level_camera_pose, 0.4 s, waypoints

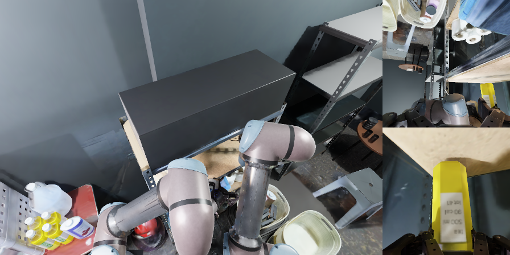R 261 863 851, -9 35 93, -100 0 -10, 54. L 183 907 430, 65 31 70, -73 0 68, 87. Camera 989, -1 75 66, 100 2 0
R565716463491535593400500490054 L546727357565531570427500568087

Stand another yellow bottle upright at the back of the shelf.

R565716464491534594400500490014
